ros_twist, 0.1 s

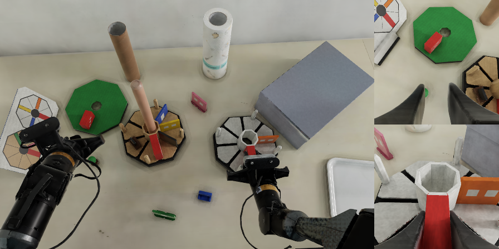R 298 -161 69, 85 3 -53, 2 -100 -2, 22. L 307 292 217, 59 15 -79, 36 -93 9, 23. Camera 70 22 865, 39 0 -92, -5 -100 -2

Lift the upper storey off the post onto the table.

right_twist: {linear: {x: 0.000, y: 0.000, z: 0.000}, angular: {x: 0.00, y: 0.00, z: 0.00}}
right_gripper: {position: 0.000}
left_twist: {linear: {x: 0.000, y: 0.000, z: 0.000}, angular: {x: 0.00, y: 0.00, z: 0.00}}
left_gripper: {position: 0.022}
